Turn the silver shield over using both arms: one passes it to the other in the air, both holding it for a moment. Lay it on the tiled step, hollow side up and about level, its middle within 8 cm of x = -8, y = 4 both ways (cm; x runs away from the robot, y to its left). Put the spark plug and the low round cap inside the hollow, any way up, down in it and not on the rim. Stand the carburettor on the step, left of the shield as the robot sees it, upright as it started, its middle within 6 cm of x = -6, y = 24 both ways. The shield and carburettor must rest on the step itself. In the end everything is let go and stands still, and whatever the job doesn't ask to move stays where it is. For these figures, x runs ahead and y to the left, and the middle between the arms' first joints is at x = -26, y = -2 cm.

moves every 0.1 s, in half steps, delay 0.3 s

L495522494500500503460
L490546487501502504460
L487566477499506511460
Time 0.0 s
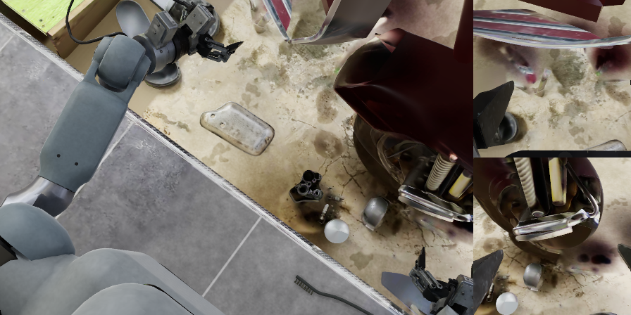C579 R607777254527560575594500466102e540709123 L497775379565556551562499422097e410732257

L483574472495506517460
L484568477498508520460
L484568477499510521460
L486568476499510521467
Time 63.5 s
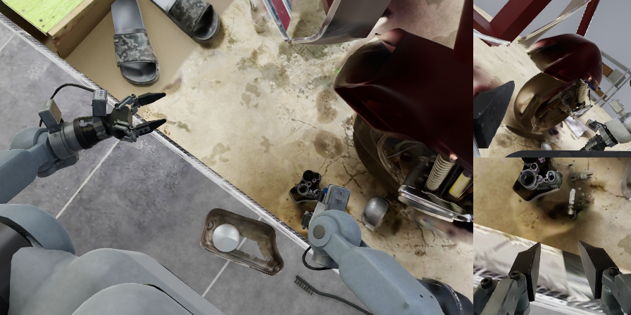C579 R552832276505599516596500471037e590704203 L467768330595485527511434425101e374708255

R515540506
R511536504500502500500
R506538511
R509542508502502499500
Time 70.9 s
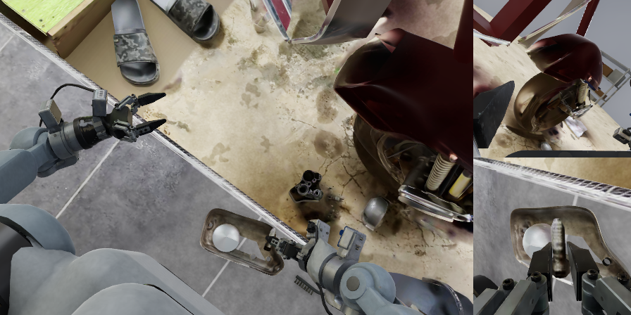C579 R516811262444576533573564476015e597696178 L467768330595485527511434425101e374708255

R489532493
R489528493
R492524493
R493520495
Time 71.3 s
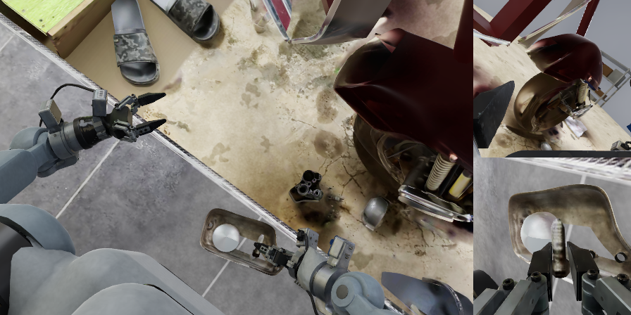C579 R511817259441573533571567477015e595700179 L467768330595485527511434425101e374708255

R495514497
R496512498
R499514498
R499516498e489514496
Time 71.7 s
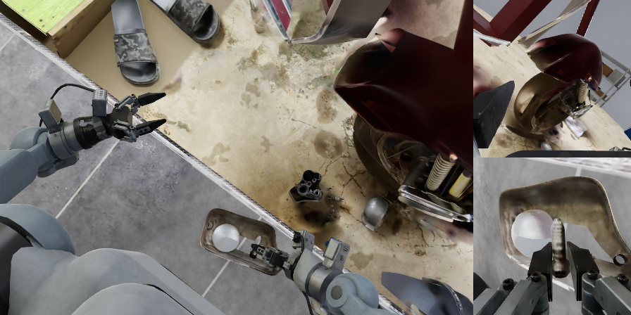C579 R510821258441573533571567477015e593703180 L467768330595485527511434425101e374708255

R498514497e491512495
R497508500500500503515
R498504501500500503515
R502504499500500500512
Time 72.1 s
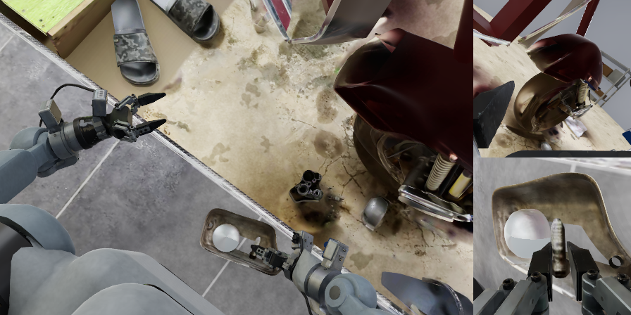C579 R510824258441574533571567477015e592704180 L467768330595485527511434425101e374708255

R499500498
hold
hold
hold
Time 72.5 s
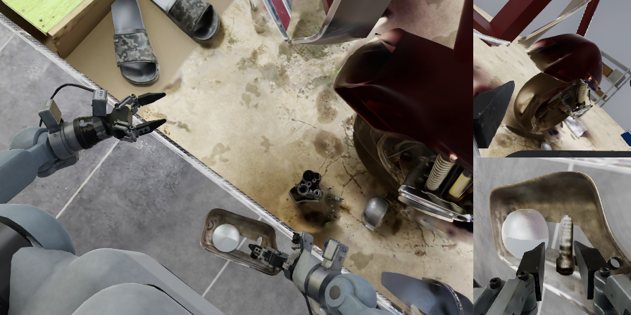C579 R510824258440573533570568477028e591705180 L467768330595485527511434425101e374708255

hold
R514482492
R530464484
R551460503501502494500
R555462525501504492500
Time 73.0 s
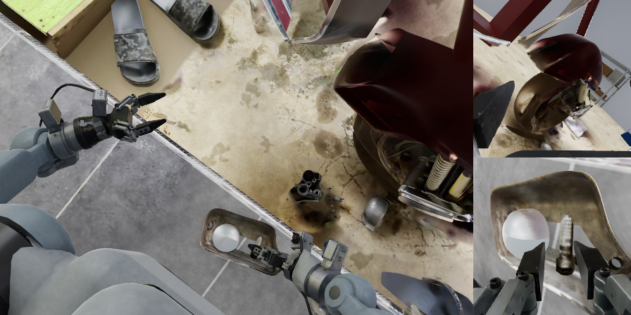C579 R510823257440573533570568477028e592703179 L467768330595485527511434425101e374708255

R556470542502506486500
R561482546501508479500
R555494551501508479540
R552502553501508479540
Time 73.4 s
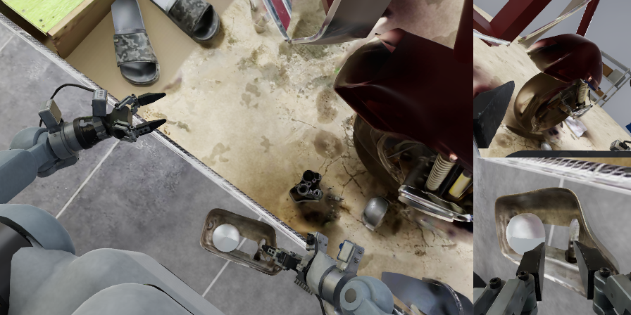C579 R521817259446577534574563475028e596698176 L467768330595485527511434425101e374708255

R548514554501508479540e488520514
R546522555501508479540e484526518
R540536548501508479532
R537542547501508479519
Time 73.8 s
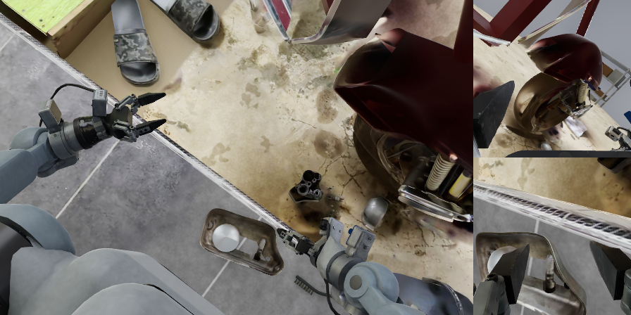C579 R532818269461584537581550471069e596698179 L467768330595485527511434425101e374708255

R533548542498508478506
R531552542498508478500
R525556539500508477500
R526558536500508477500
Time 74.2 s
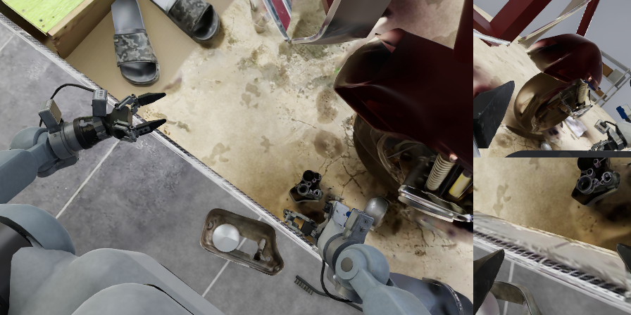C579 R540826278477589539586537466101e592704185 L467768330595485527511434425101e374708255

R520562532498508478500e450546534
R521564530498508478500e445548533
R510540515499506488500
R511536511499506488500
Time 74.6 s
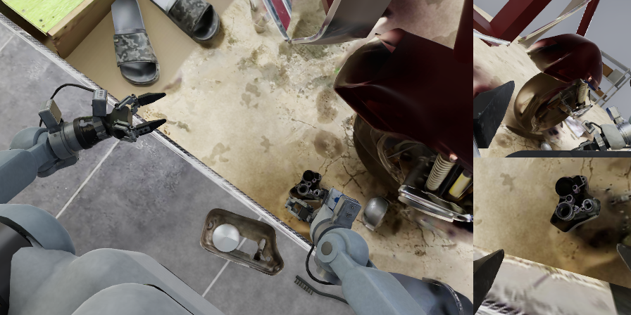C579 R545836287494592540590523462101e585711193 L467768330595485527511434425101e374708255

R516538518499506486500
R505540519500504487500
R509528508499502493500
R508524501499502496500
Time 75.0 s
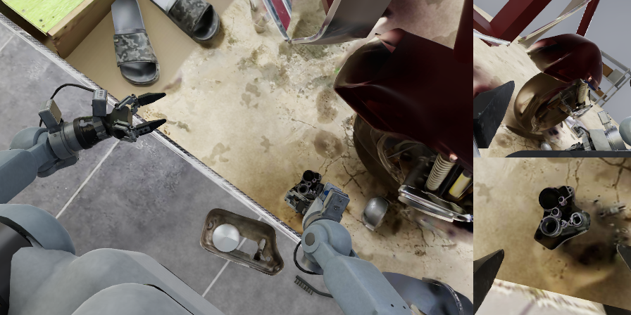C579 R547844291504592539590514458101e577717198 L467768330595485527511434425101e374708255

R508522507
R501520507500500497500
R504518505
R502518503498502497500
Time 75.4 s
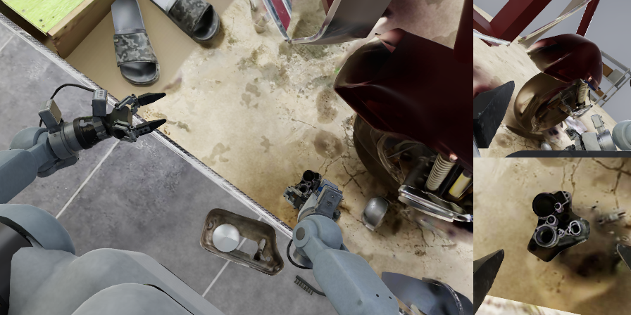C579 R547849293508591540589511456101e573720202 L467768330595485527511434425101e374708255

R504516505
R502514506
R505514503
R501508502
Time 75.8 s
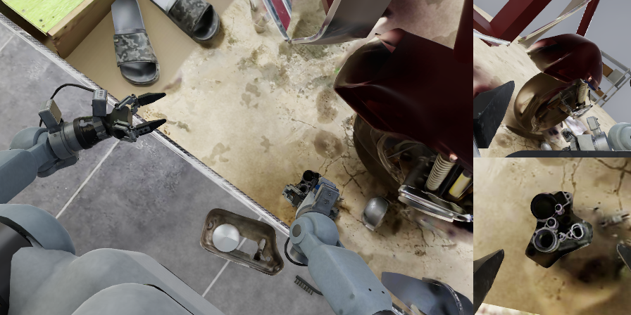C579 R548852294510591539589509456101e570722204 L467768330595485527511434425101e374708255

R500504500
hold
hold
hold
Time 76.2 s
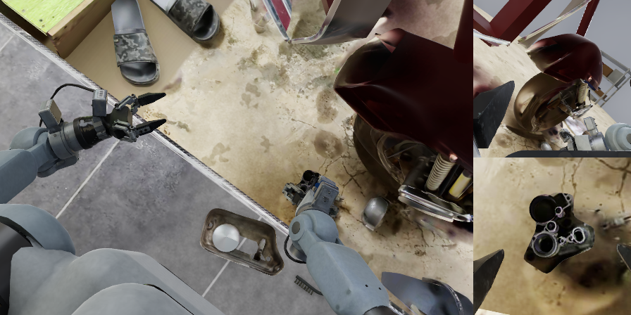C579 R549853295511591539589509456101e567722206 L467768330595485527511434425101e374708255

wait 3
R501520504502498499500
R504540512
R508532504
R517526505
R513528510
R507528512
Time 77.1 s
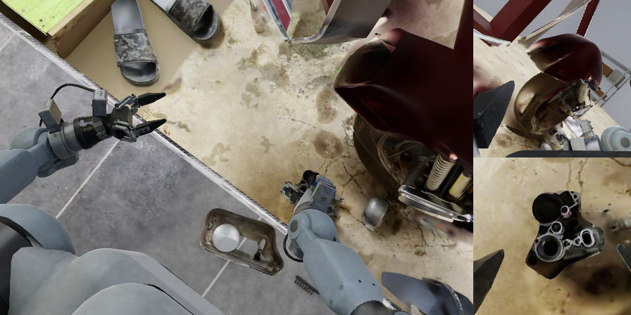C579 R548859296510591539590509457101e563724209 L467768330595485527511434425101e374708255

R509522505
R511516504
R509514505
R505514506
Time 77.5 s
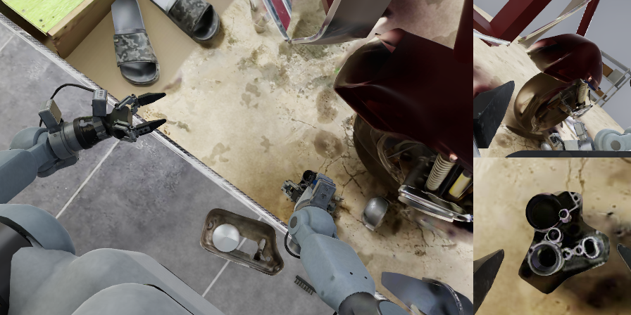C579 R549864298510591540590509457101e558725213 L467768330595485527511434425101e374708255

R507514505
R507514505
R508512504
R507506502
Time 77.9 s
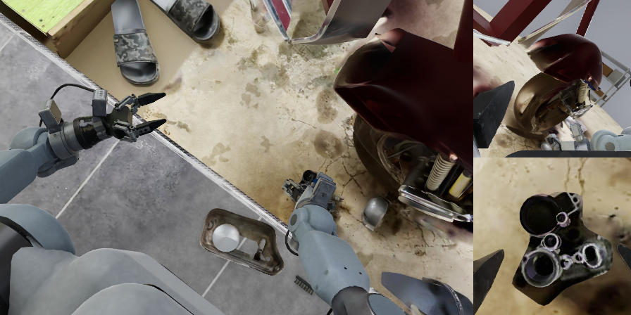C579 R549867300510591540590509457101e554726216 L467768330595485527511434425101e374708255

R506502501
hold
hold
hold
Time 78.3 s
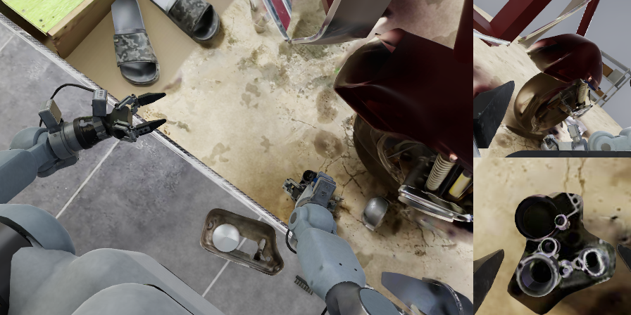C579 R550868300511591539590508456101e552726217 L467768330595485527511434425101e374708255

R501500502500498500460
R500500500500498500460
R503500500499500498460
R503498500499500498460
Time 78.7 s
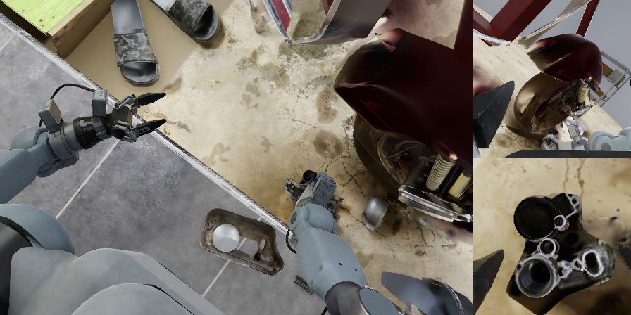C579 R550868300510591539590509457088e551726217 L467768330595485527511434425101e374708255

R503498500500500500460
R503500500500500500460
R505472506
R507446509
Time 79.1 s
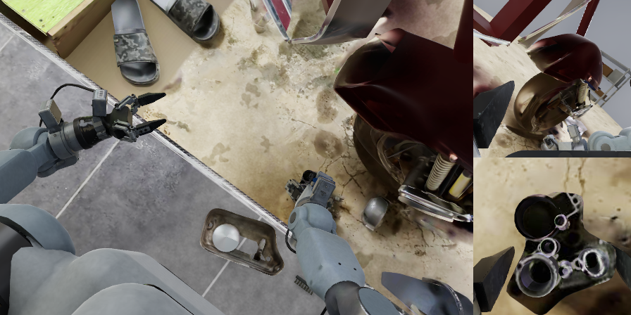C579 R550868300511591539590508457084e553726216 L467768330595485527511434425101e374708255

R501410524
R488390533505496503490
R466382534507486505490
R457382529505480503490e560472463
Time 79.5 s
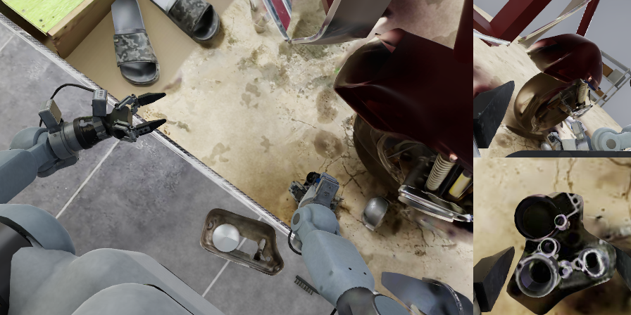C579 R553860298513592537590505456084e561723212 L467768330595485527511434425101e374708255

R442390523505476503490e545478467
R430398517505476503490
R430418512504476502490
R439432513506480501490
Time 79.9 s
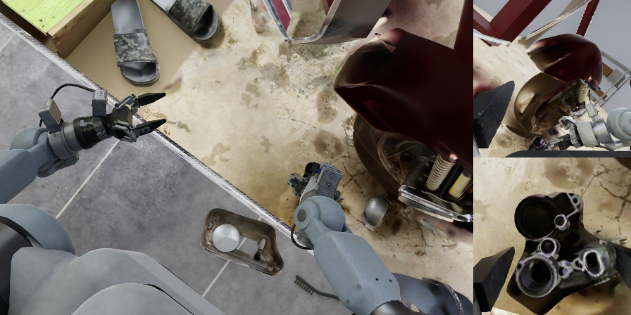C579 R546839302507592539594507467084e574718206 L467768330595485527511434425101e374708255

R444446506506482501490
R441452503504482502490
R436456502503482500490
R434458503503482500490
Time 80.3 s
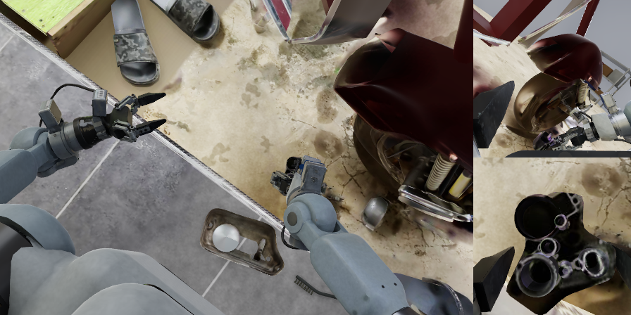C579 R534827302501591541598508481084e578715205 L467768330595485527511434425101e374708255

R428462503504482502490
R428464503504482502490
R429468500504482502490
R427470501504482502490
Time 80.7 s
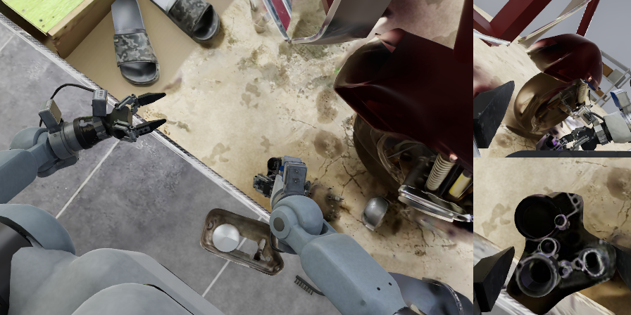C579 R522820301495591542599508494084e579714206 L467768330595485527511434425101e374708255

R426474500503482500490
R426476500503482500490
R425480498504482502490e490492539
R426484497504482502490e489492541
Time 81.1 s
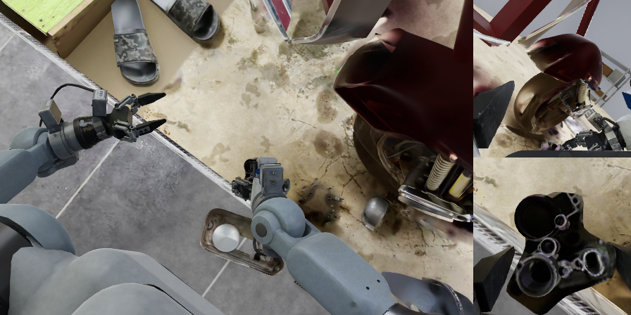C579 R509816299490590542600508506084e577714209 L467768330595485527511434425101e374708255

R428486498503482500490
R426488497503482500490
R425492495503482500490
R428498493501482502490
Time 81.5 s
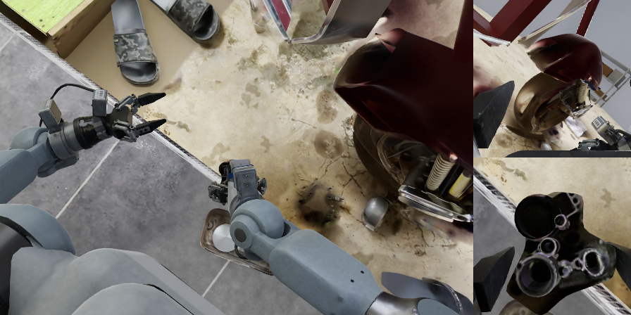C579 R494814297485590541598508518084e574714215 L467768330595485527511434425101e374708255

R427502491501482502490
R427506491501482502490e469502535
R431512490501486502490e465504533
R442514494503490500490
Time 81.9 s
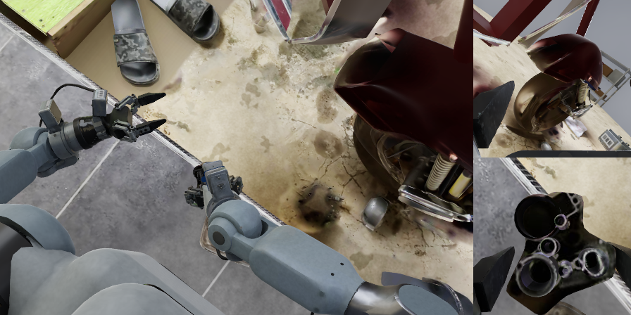C579 R481814296480589540595508531084e569715221 L467768330595485527511434425101e374708255

R460510498
R466516496
R474518500
R479518499500498500490
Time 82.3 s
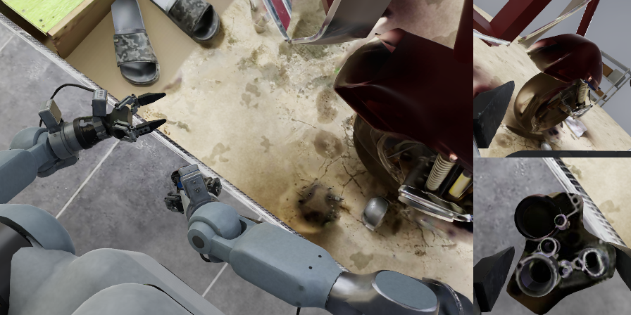C579 R470817294477589539592508538084e563717225 L467768330595485527511434425101e374708255

R482514499
R483510501
R488504501
R488504501
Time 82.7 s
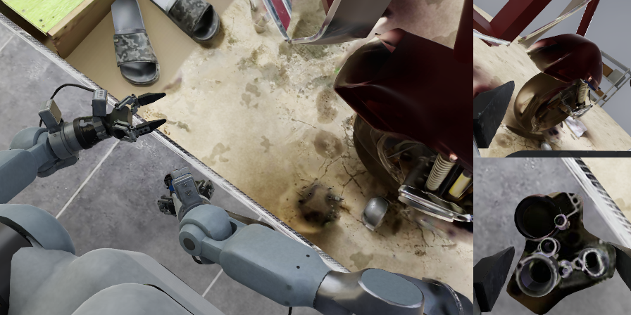C579 R466821293477589538592507539084e559719226 L467768330595485527511434425101e374708255

R491508505
R491510502
R494508502e493510488
R491502502501500502518e496510488
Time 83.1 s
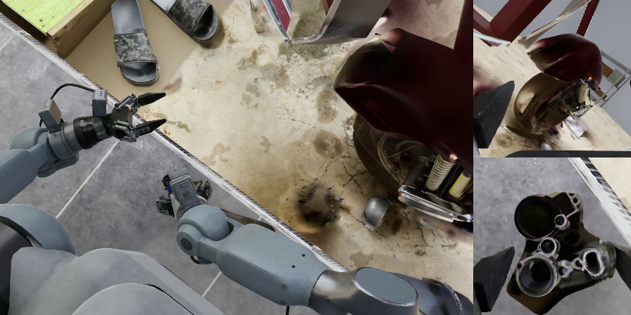C579 R465823293477589538592507539084e557719226 L467768330595485527511434425101e374708255

R493500501500500503518
R497498502500500503516
R501500502501502502505
R502500503
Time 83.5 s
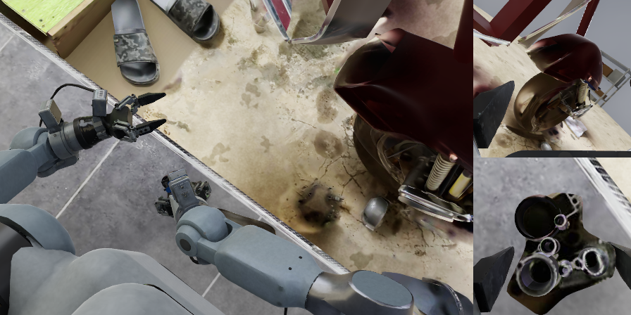C579 R464825293476589538592508539096e556721225 L467768330595485527511434425101e374708255

hold
hold
hold
hold
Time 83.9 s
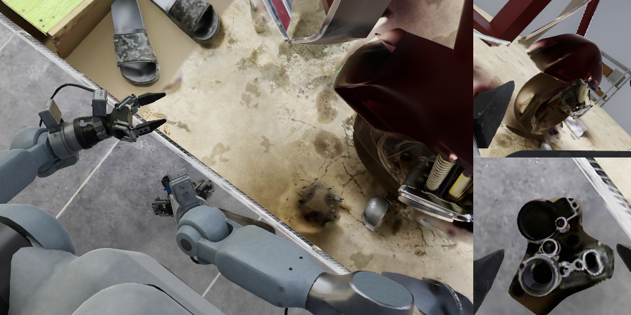C579 R465825294476589539592508539101e557721225 L467768330595485527511434425101e374708256

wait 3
R508476491 L493522513502502506460
R515454480 L487542525505504509460
R516436478 L483546531508504514464
R517428479 L485546527510506520483
R516432482 L487538523510506520494
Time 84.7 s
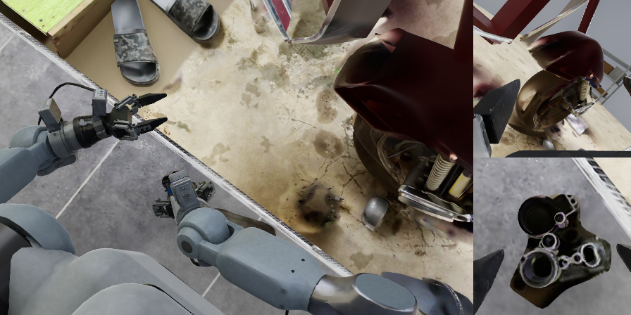C579 R466821291476589539592508538101e559720223 L466771332596488526512436424072e375709258

R516430485 L489534524513508523500
R516428485 L489538521513510526500
R513438490e535466513 L489528521510508520500
R505466496e523468526 L489532521513508523500
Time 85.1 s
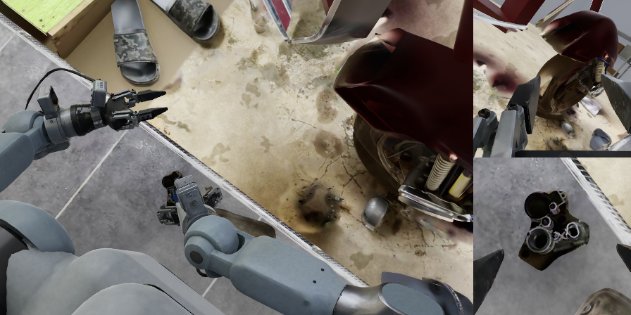C579 R471809287476589538592508538101e568716220 L463780336598500520517444419056e376709264

R501488502 L487542523516510530500
L485542530518512532500
R497496500 L488542527518514532500
R498496501e504482525 L487542528518514532500
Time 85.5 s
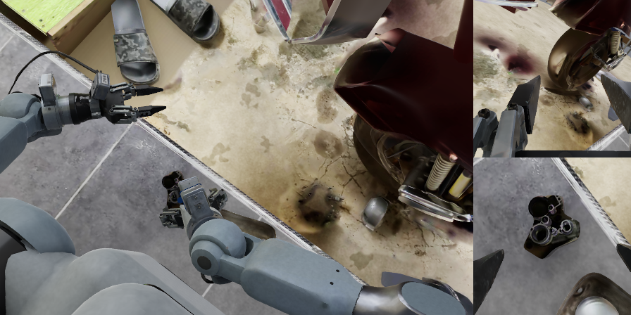C579 R473801285476589539592508538101e573712222 L460788341597518515521456413056e375706271

Re504480528 L487540528518512532500
L489540529519512531500
L490540526516514530500
L490542526518514532500
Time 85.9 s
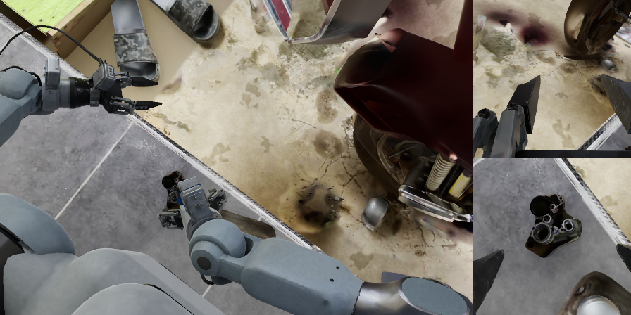C579 R472801286476589539592508539101e573711223 L456797347591539510521473406056e375701278

L489540529519512531500
Re501488517 L491540525516514530500
Re501488517 L491542525516514530500
L492540529519512531500
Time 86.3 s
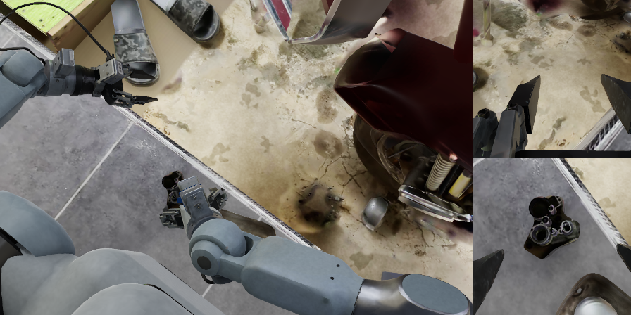C579 R472801285476589539592508539101e573710225 L452806352580559508517491402056e375698284

L491540525518512532500
L491540525516514530500
L493540526516514530500
L493542526518512532500
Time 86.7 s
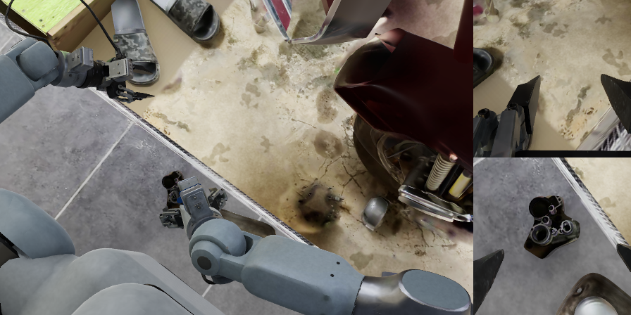C579 R473801286476589539592508539101e573709226 L449816357565576510508506401056e377697288

L497542522516512530500
L499544521516514530500
L497544522516514530500
L496544521516512530500
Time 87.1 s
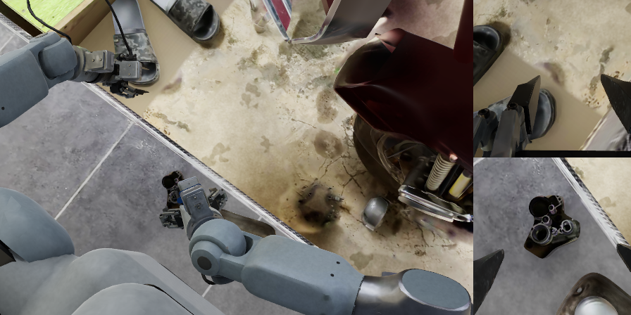C579 R472801285476589539592508539101e573709226 L444826364543589516494521402056e381698292

L494546522516512530500
L494548522516512530500
L494548522516512530500
Re499494508 L493548521516512530500
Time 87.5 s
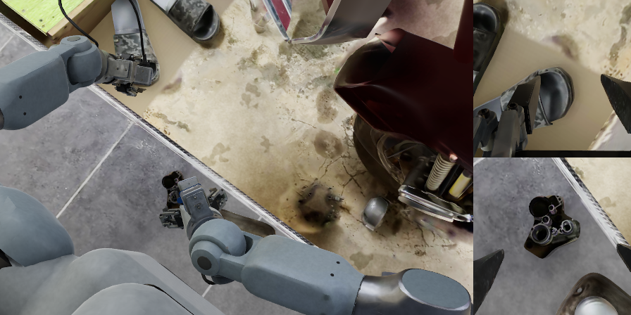C579 R472801286476589539592508539101e573708227 L442834369526594523481529406056e386702294

Re499494508 L492548519516512530500
L491548517515512529500
L494546515511510524500
L493538513509506518500
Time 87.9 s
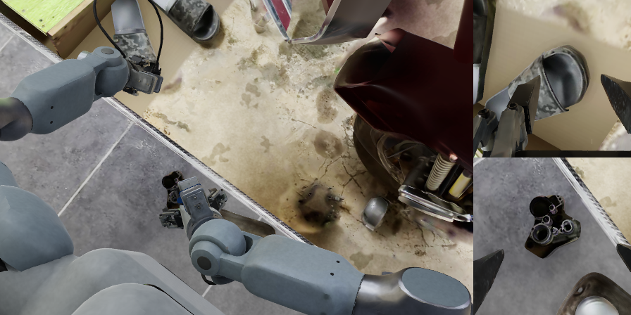C579 R472801286476589539592508539101e573708227 L439843374506594534465534413056e395709296

L495520509506502511500
L495518507502500506500
L499520506502502503500
L502520503
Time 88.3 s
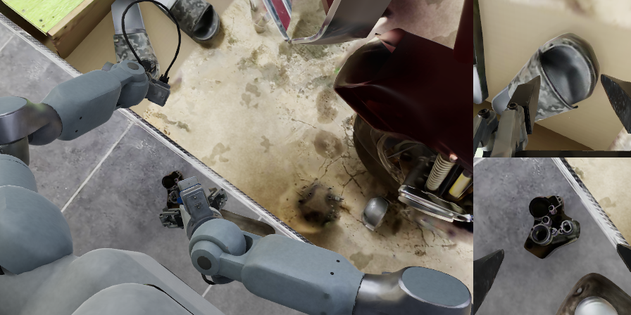C579 R472801286476589539592508539101e573708227 L438850376496592540456534417056e405714296

L498518501501502504500
L499514506
L504516502
L500516503501500502500
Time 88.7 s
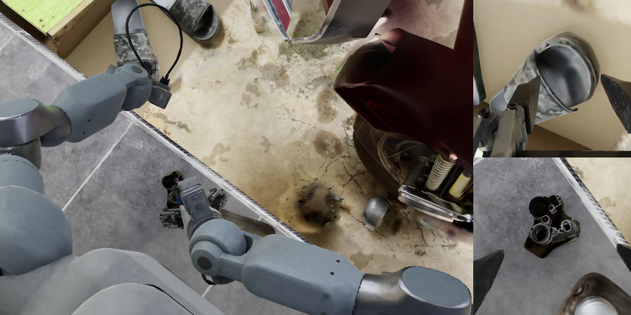C579 R473801285476589539592508539101e573708228 L437854377494591541454534418056e409716296

L500512503
L503508500
L503502500
L504500499
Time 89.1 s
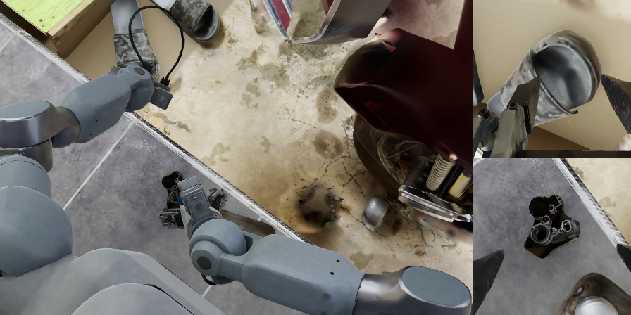C579 R472801286476589539592508539101e573708228 L437857377493591542454534418056e412718296

L506500498
L506500498
hold
hold
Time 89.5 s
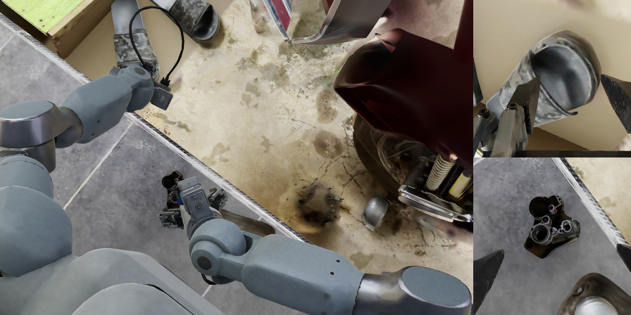C579 R472801286476589539592508539101e573708228 L437857378493590542454535418056e413718296

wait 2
L498518497501506504500
L495534494501512507500
L494530492499508506500
L486520498499504506500
L488518501499506506500
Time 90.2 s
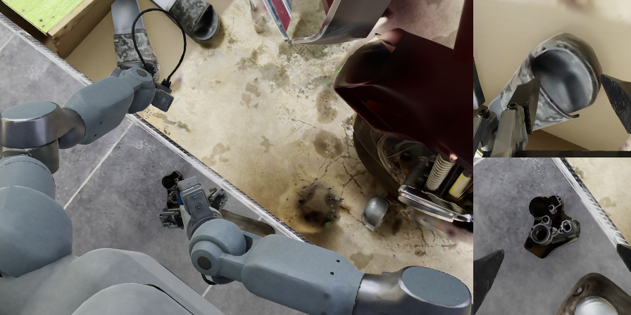C579 R472801286476589539592508539101e573708228 L438860376493590543449534421056e416719296

L496520498500506503500
L494514499500504503500
L490512500
L493512501500504503500
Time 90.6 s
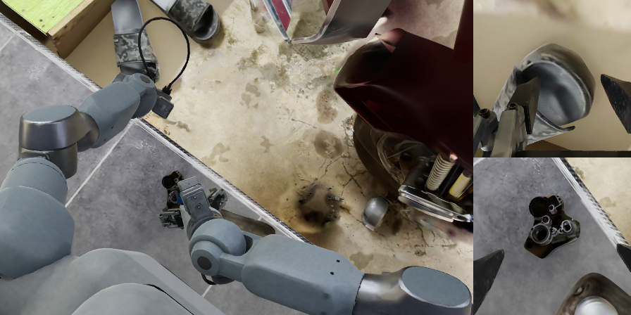C579 R472801286476589539592508539101e573708228 L437865375493590542445532423056e424722295

L494512499
L491508502500502503500
L494506502
L495504504
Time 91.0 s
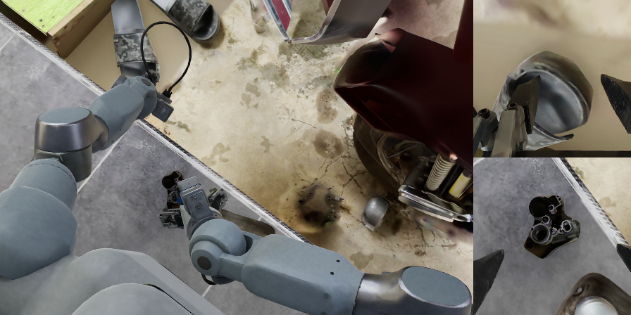C579 R472801286476589539592508539101e573708228 L437867375493590542443531424056e429723295

L496500501
L494498502
L496500501
L494502499500500500495
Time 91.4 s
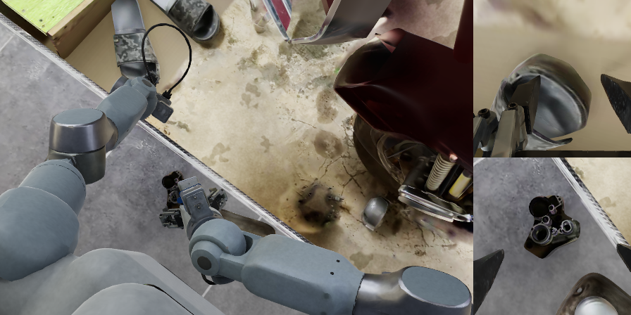C579 R472801286476589539592508539101e573708228 L437868375492590542442530424056e433724295

L497500500500502500495
L501498502500502500495
L497500500501500502495
L494502499501500502495
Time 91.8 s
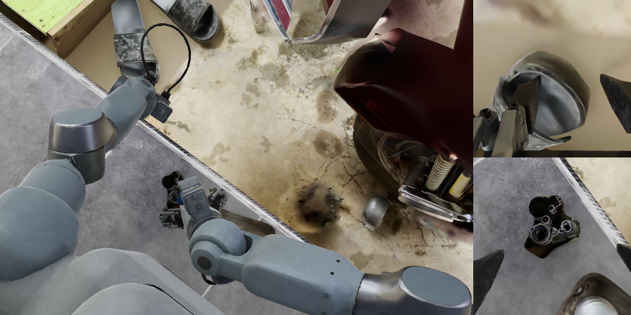C579 R472801286476589539592508539101e573708228 L437868375492590542442530425053e433724295

L498502497500500500495
L502500499500500500495
L500500500500500500495
L498500501500500500495
